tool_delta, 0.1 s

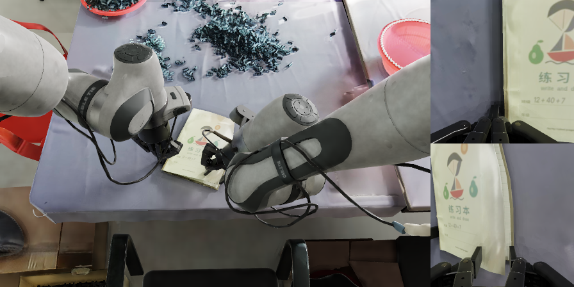R 15 837 466, -39 91 14, 85 41 -33, 40. L -120 858 525, 5 100 -2, 93 -6 -37, 1. Camera 871, 2 83 55, 100 -2 0

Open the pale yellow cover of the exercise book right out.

R499493490499500502499 L500500500500500500499
